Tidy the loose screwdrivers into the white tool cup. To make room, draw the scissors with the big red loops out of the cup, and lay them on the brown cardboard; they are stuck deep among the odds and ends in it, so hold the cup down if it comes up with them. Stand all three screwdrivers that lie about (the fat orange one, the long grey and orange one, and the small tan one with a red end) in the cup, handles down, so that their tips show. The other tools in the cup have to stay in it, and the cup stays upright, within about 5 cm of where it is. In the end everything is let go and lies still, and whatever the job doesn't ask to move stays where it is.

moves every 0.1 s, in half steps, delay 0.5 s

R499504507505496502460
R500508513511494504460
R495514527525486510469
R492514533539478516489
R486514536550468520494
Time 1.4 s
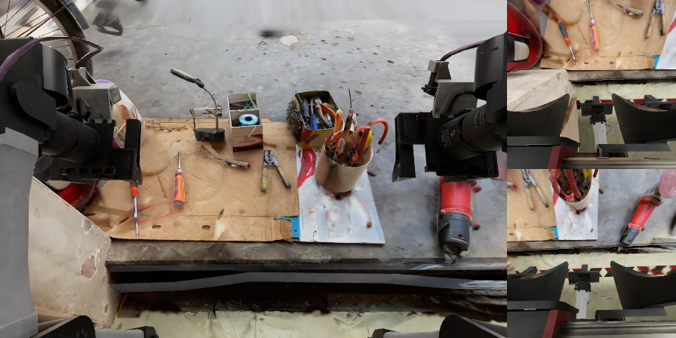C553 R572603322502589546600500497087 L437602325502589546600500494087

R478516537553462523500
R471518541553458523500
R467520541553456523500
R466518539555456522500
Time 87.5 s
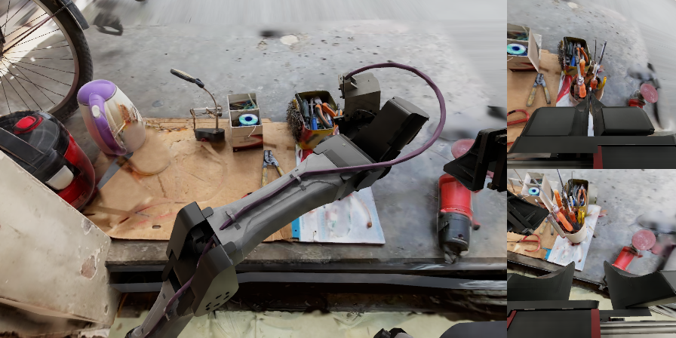C553 R594604332476551582597503526059 L559607362515530594597477492003

L488468517509494496497
L492472511507496496497
L495472507506496495497
L495472507506496495497
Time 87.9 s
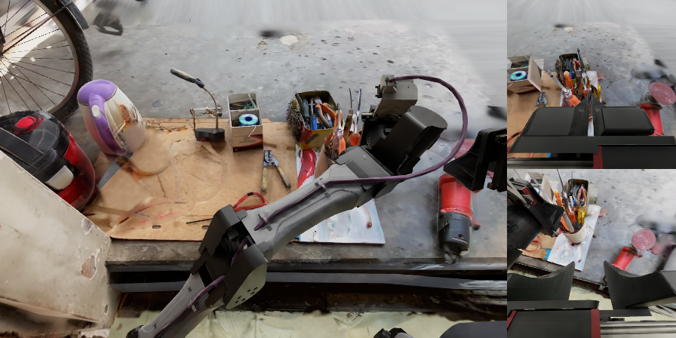C553 R594604332476551582597503526059 L566610367515520597599497485003

L495472507505496493497
L495472507505496493497
L495472507505496493497
L495472507505496493497
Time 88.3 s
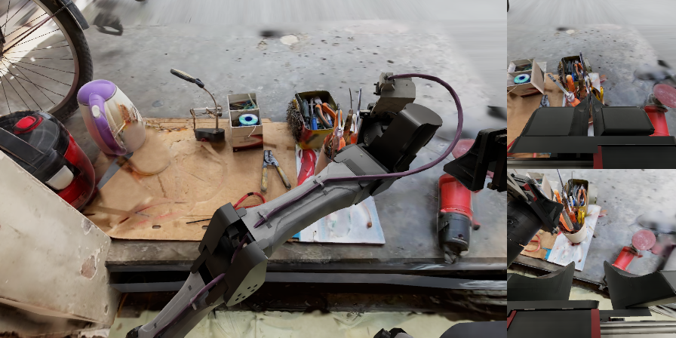C553 R594604332476551582597503526059 L565609369514519597599499485003

L495472507505496493497
L496472506505496493497
L496480506506496495497
L497490504
hold
L496502502
L498504501
L498504501
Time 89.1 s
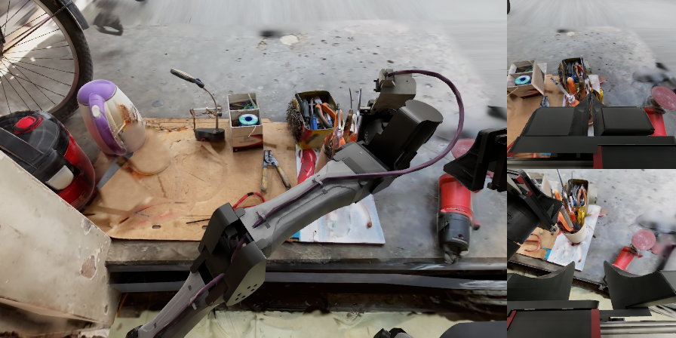C553 R594604332476551582597503526059 L565606369514517598599497486003

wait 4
L498504501
L498506501
L500506500
L500506500
L498516501496498502497
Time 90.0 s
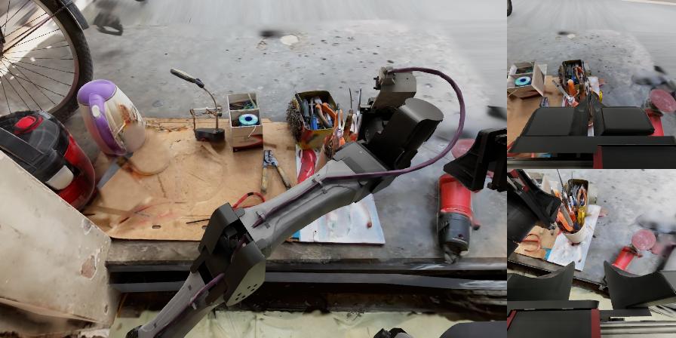C553 R594604332476551582597503526059 L565605370514515598599496487003

L496528502495496503497
L494546505490494503497
L493562508485490501497
L494572510486490498497
L496562511490490494497
L495550507494492492497
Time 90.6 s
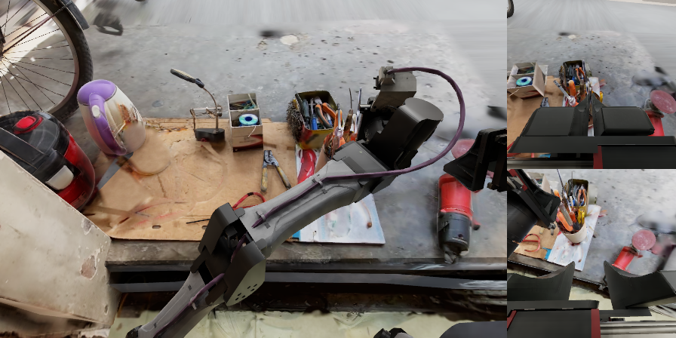C553 R594604332476551582597503526059 L564605370513515598599497488003

L494556505495494494497
L495564503495496498497
L495556503
L494540501
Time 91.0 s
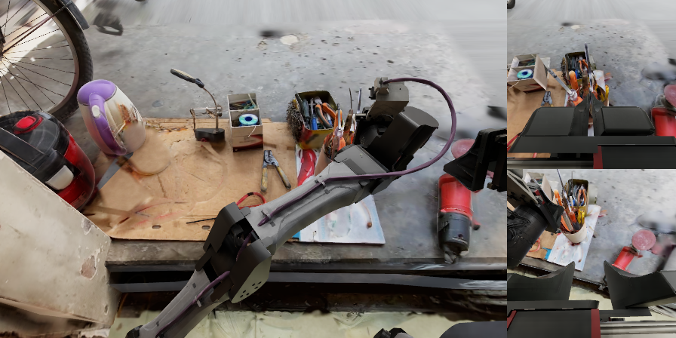C553 R594604332476551582597503526059 L563615371509522597600500491003

L496536500
L495528498
L496520497
L496520495
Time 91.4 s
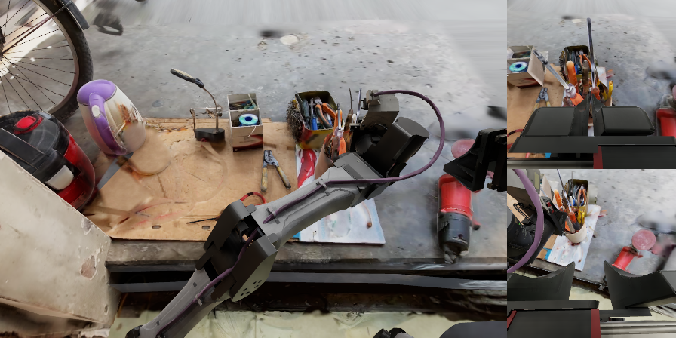C553 R594604332476551582597503526059 L563623372507524597600499493003

L497520495
L497520495
L497520495
L497520495
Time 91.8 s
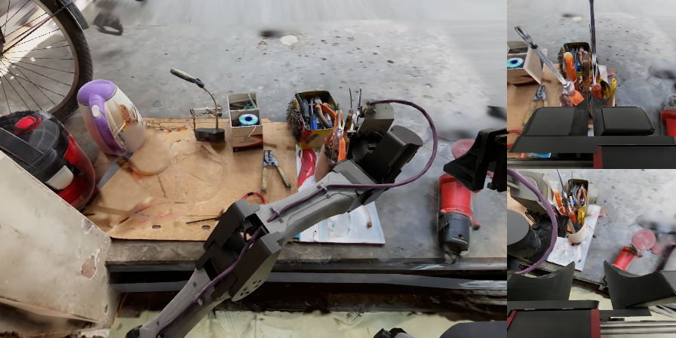C553 R594604332476551582597503526059 L563627373506523597600498495003

L497520495
L497520495
L497520495
L499518494
L499518494
L500518496
L500518496
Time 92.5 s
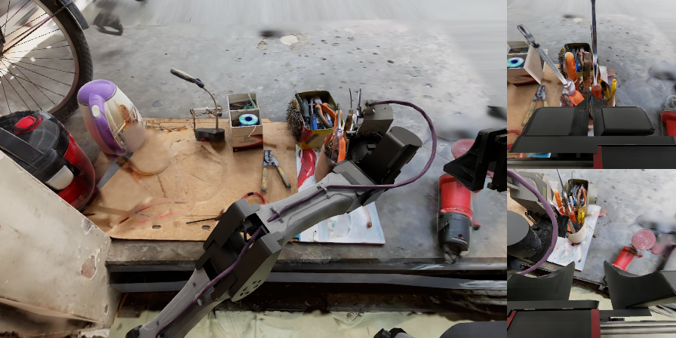C553 R594604332476551582597503526059 L562627373505522597600497495003

L500518496
L499518494
L500518496
L500518496
L499518494
L500518496
L499518494
L500518496
L500518496
L500518496
L499518494
L500518496
L500518496
L500518496
L500518496
L500508496496502502514
L498500496496502502510
L501490493496502502508
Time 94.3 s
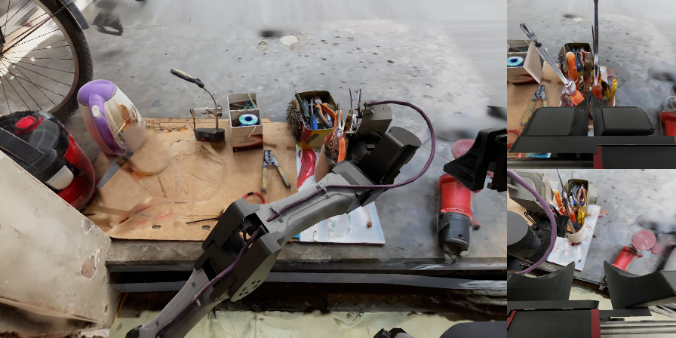C553 R594604332476551582597503526059 L562627373505522597600496496003

L504480489
L508470485
L508468485
L509450473
L507432463
